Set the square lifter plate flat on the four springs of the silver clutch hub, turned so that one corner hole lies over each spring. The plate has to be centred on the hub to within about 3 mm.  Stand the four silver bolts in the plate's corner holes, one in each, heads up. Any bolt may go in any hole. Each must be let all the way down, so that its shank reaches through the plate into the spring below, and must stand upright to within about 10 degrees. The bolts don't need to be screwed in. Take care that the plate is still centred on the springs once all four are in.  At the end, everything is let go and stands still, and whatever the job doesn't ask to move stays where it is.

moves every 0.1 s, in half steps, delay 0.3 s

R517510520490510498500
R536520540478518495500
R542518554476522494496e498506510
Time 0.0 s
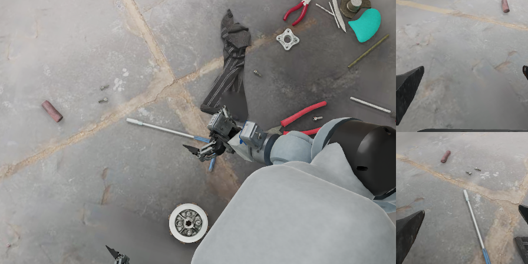C576 R493804326426557536546503589101e627730265 L433807246443558558570498571102e538732142

R542516556479524494500e500508518
R540516555479524494495
R542518554478524492500
R543520555479526494500e494514521
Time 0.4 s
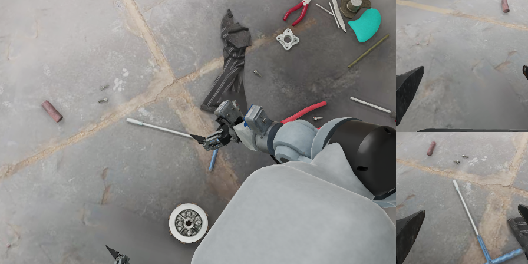C576 R501809334433565536557514581100e627731265 L433807246443558558570498571102e538732142

R544522557479528494500e497512531
R546524555481526493500
R543522555482528494500
R545524554482530491494e483524517
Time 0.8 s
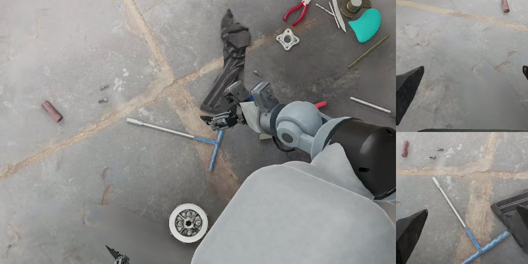C576 R509813344443574535572524565096e625734267 L433807246443558558570498571102e538732142

R545522554482530491494e487520531
R543520555485528491494
R543522555485530494500
R543524552485530494500e490516542
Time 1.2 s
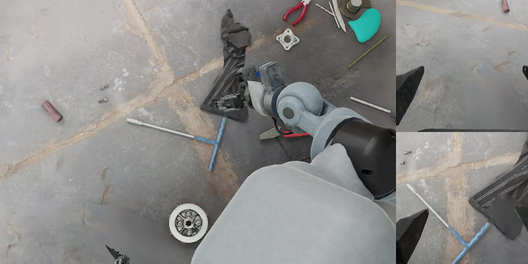C576 R518818354455582534585528545093e621739270 L433807246443558558570498571102e538732142

R547524554487530490500e490516545
R546524555487530490500
R542522554486530493500
R545524554489532493494e484514544
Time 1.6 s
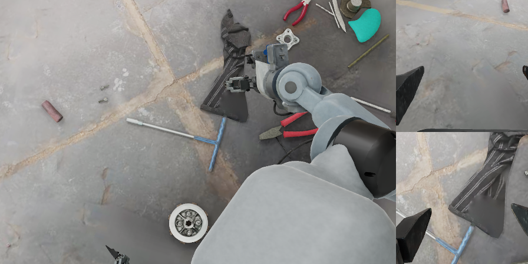C576 R527822364467588533594528522089e618743277 L433807246443558558570498571102e538732142

R543524552491534492494e496504555
R548524551490532490494
R542526548491532492500
R545524554492534491500e488504554
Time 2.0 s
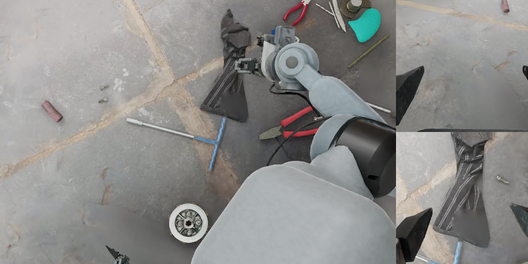C576 R537826375479593531597523497085e613748284 L433807246443558558570498571102e538732142

R542524548491534492500e494496565
R549524553494532489500
R544528547492532491500
R541530547494534489500e469510547
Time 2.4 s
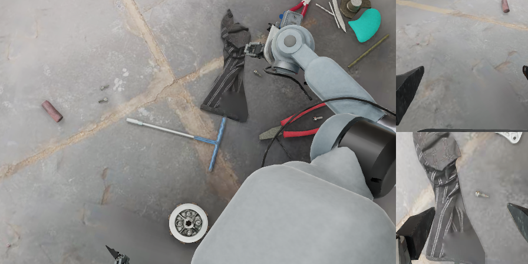C576 R545831385492596528595516472081e609750293 L433807246443558558570498571102e538732142

R542532551497534490500e469508547
R541538544497532490500
R542542541497534490500
R523528522498520494500
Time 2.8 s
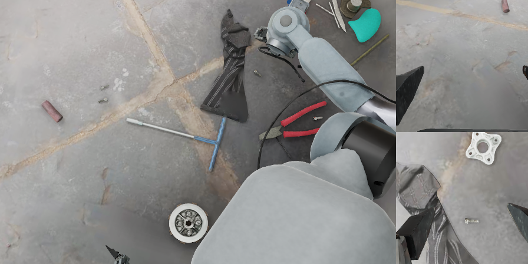C576 R554836395505597525586509450081e603752303 L433807246443558558570498571102e538732142

R518528516498518494500
R521534519499522493500
R517534517498520494500
R509524505497510497500
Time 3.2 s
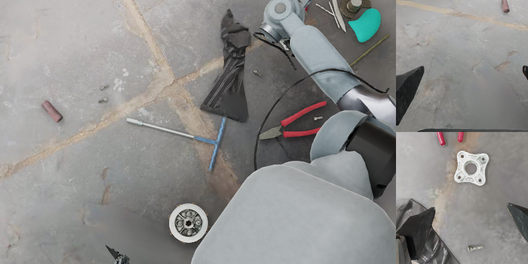C576 R561842403515596522575503434081e596754309 L433807246443558558570498571102e538732142

R508518506500506497500
R509520508500508497500e494496515
R508520506499508498500e493496516
R509514508
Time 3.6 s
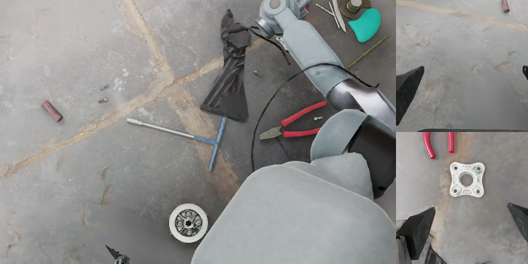C576 R564847406521596520567501426081e591755313 L433807246443558558570498571102e538732142

R506512508500504497500
R508512506500506497500
R506512508
R508514506500504497500
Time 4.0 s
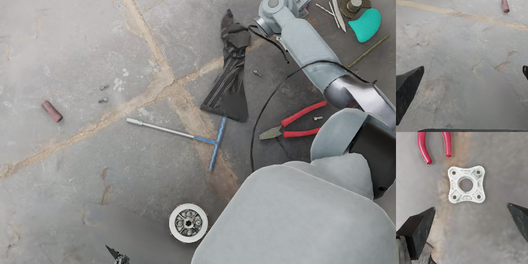C576 R566850407523596519564500423081e589755315 L433807246443558558570498571102e538732142

R505508503
hold
hold
hold
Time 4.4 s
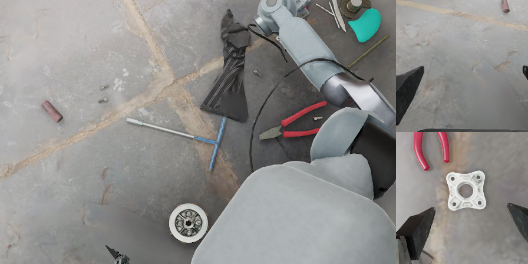C576 R567853409525595518562499421081e587755317 L433807246443558558570498571102e538732142

R506518508500500500493
R511530514500500500493
R515528511500500500495
R512522508500500500494
R511520507500500500495
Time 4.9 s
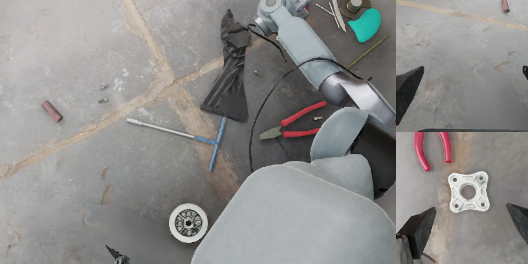C576 R567855410525595519562499421077e586755318 L433807246443558558570498571102e538732142

R508518506
R507516505
R504510502
R504510502499500498495
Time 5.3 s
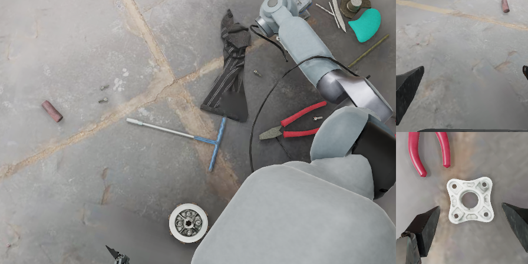C576 R569860412524595519561500421070e584755319 L433807246443558558570498571102e538732142

R503512503499498498495
R503514503
R504510502
R504504502500500500471
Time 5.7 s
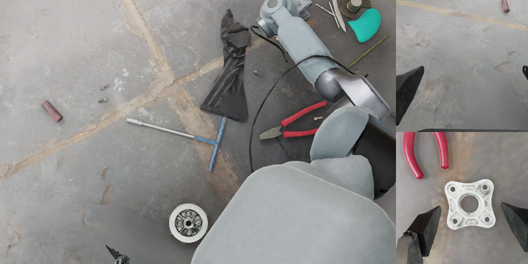C576 R570862412525595519562499421067e583755320 L433807246443558558570498571102e538732142

R501500502500500500471
R501498502500500500480
R501498502500500500488
R501498502500500500488
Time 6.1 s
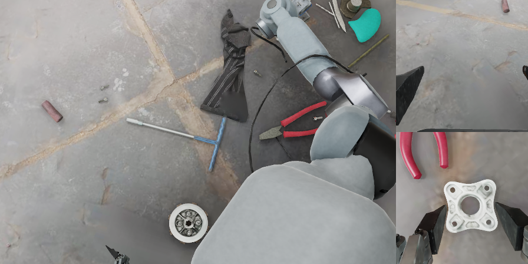C576 R570864412525595519562499421053e582755321 L433807246443558558570498571102e538732142

R501498502500500500488
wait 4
R497472497501496502490
R496444493503492500490
R490432488508476501490
R478436479511464504490
R475442466511460504490
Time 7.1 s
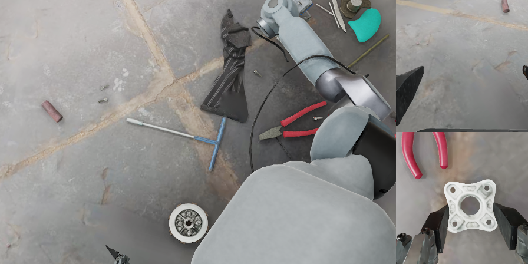C576 R570860411525595519563499422049e585754319 L433807246443558558570498571102e538732142

R474442465512460505490
R471450459512460505490
R469456453511462504490
R467466447511462504490
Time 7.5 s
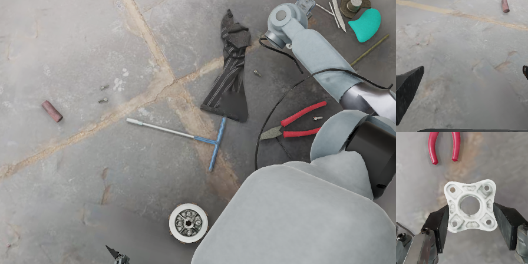C576 R567848406517594530580505440049e600751310 L433807246443558558570498571102e538732142

R464472444511460504490
R465484436510460502490
R465490436509460505490
R464498434509460505490e543462464
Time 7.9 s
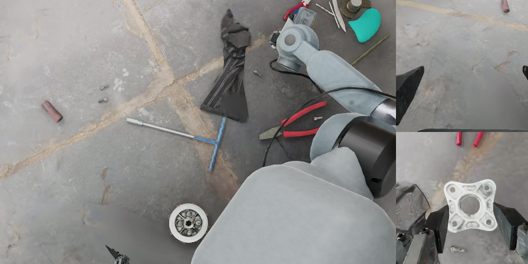C576 R561840398504591541593512465049e614744300 L433807246443558558570498571102e538732142

R468500433510462502490e537464469
R463502430507462505490
R464502431507462505490
R468502436508462504490
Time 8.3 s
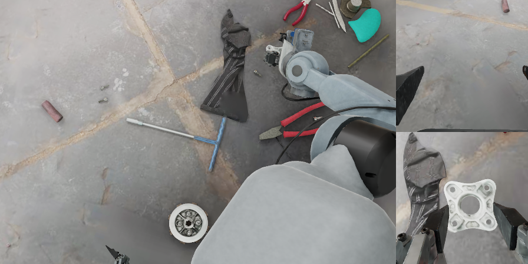C576 R554838386489587548599516494049e624736294 L433807246443558558570498571102e538732142

R468502433508462504490
R470502432508462504490
R467502432508462504490
R467504432507462502490
